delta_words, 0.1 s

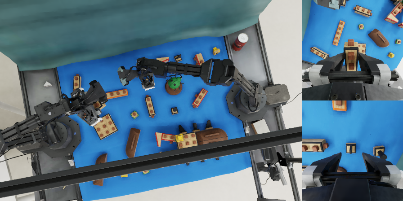R -32 1338 393, 0 100 1, -28 -1 96, 55. L -227 1124 211, 31 93 18, 54 -2 -84, 31. Camera 1399, 0 98 21, 100 0 0

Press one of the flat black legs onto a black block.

R right 1 down 4 near 5 tipaway 1 cw 1 tipright 1 open 1 L right 1 down 4 away 1 tipleft 1 close 31
